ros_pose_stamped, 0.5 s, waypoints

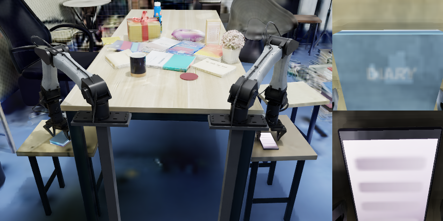R 266 -469 -251, -1 -2 -100, 3 -100 2, 91. L 268 549 -271, -2 -4 -100, -33 -94 4, 96. Camera -930 -32 580, 87 4 -50, 5 -100 0
right_pose: {position: {x: 0.2656, y: -0.4693, z: -0.2508}, orientation: {x: 1.000, y: 0.013, z: -0.003, w: 0.010}}
right_gripper: {position: 0.0909}
left_pose: {position: {x: 0.2675, y: 0.5486, z: -0.2712}, orientation: {x: 0.985, y: -0.170, z: -0.006, w: 0.022}}
left_gripper: {position: 0.0963}

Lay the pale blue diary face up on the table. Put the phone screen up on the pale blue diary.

right_pose: {position: {x: 0.2634, y: -0.4676, z: -0.2568}, orientation: {x: 1.000, y: 0.014, z: -0.008, w: 0.007}}
right_gripper: {position: 0.0901}
left_pose: {position: {x: 0.2660, y: 0.5466, z: -0.2824}, orientation: {x: 0.985, y: -0.171, z: -0.008, w: 0.019}}
left_gripper: {position: 0.0976}
